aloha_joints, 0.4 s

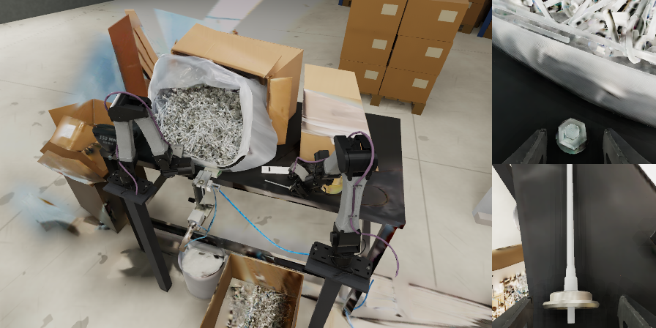R joints 27 107 44 1 -35 -47, 272 -197 23, 7 69 -72, 99 -11 -1, 50. L joints -65 99 22 -6 -56 -82, 208 336 15, 77 30 -56, 35 -94 -1, 34. Camera -636 -385 977, 68 31 -67, 41 -91 0
[-1.131, 1.733, 0.376, -0.100, -0.972, -1.426, 0.38, 0.479, 1.865, 0.760, 0.020, -0.618, -0.813, 0.55]

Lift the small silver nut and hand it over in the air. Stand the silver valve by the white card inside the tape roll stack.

[-1.111, 1.727, 0.367, -0.062, -0.967, -1.386, 0.37, 0.479, 1.865, 0.759, 0.020, -0.618, -0.813, 0.55]
